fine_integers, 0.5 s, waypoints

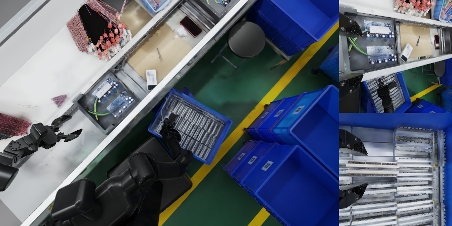R 112 -484 312, 12 -32 -94, -94 -35 0, 28. L 368 -110 1014, 4 -64 -77, -100 -1 -4, 41. Camera 70 -437 1828, 7 -6 -100, -63 -77 0
11177,-48392,31227,23936,-16572,4240,2812,36841,-10959,101448,18306,-18385,7076,4115

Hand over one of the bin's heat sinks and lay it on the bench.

10019,-48853,33759,25482,-17094,4079,0,36837,-10942,101465,18284,-18407,7106,4161
